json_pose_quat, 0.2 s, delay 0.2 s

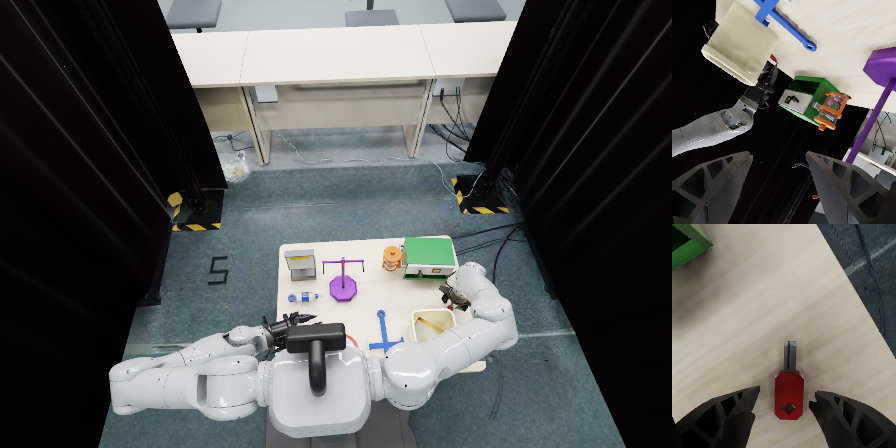R 342 -513 34, 1 0 -100, -59 -81 -1, 43. L 251 23 223, 33 -92 -21, 79 39 -48, 41. Camera -155 -43 1414, 56 -1 -83, -5 -100 -2
{"right": {"position": [0.342, -0.513, 0.034], "rotation": [0.002, -0.951, 0.308, -0.004], "gripper": 0.043}, "left": {"position": [0.251, 0.023, 0.223], "rotation": [0.406, 0.271, 0.728, -0.481], "gripper": 0.041}}

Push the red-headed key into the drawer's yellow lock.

{"right": {"position": [0.339, -0.514, 0.014], "rotation": [-0.001, -0.952, 0.307, -0.001], "gripper": 0.042}, "left": {"gripper": 0.042}}
